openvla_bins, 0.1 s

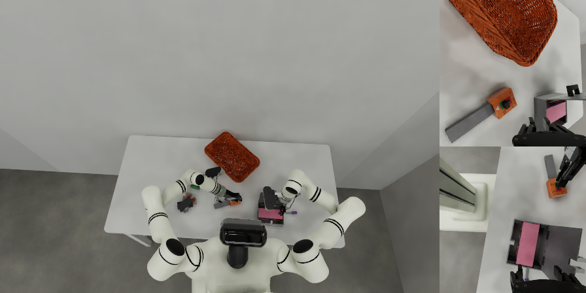R 290 291 1261, 1 48 88, -7 -87 48, 60. L 94 274 1332, 63 43 64, 77 -25 -59, 20. Camera 1405, -1 -48 -87

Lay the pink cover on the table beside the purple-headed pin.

130 138 141 127 134 139 255 128 128 128 128 128 128 83
